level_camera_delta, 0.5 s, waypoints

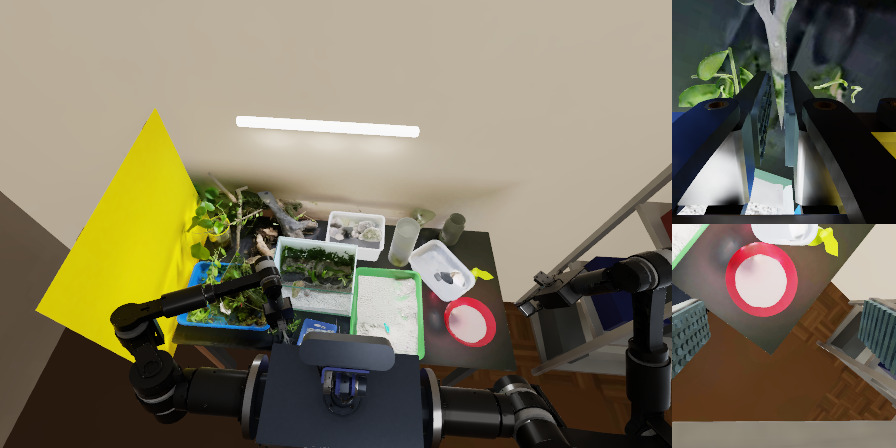R 540 890 384, 2 95 30, 80 -20 57, 84. L -181 1289 430, -2 100 0, -95 -2 -31, 8. Camera 1315, 1 82 57, 100 -1 0

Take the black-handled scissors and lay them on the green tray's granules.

R500500500500500500500 L518399506499510499493
